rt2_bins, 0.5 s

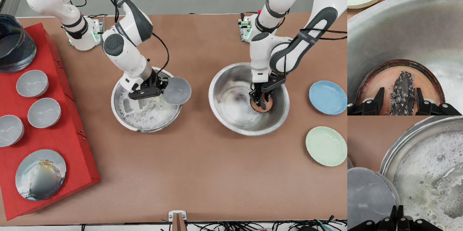R 441 -54 208, -1 34 -94, 1 -94 -34, 5. L 444 461 54, 51 27 -82, 46 -89 0, 51. Camera 850 1 1046, -33 0 -95, 2 100 -1

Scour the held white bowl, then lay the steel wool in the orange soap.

0 124 80 74 128 128 128 254 126 128 168 126 128 127 99
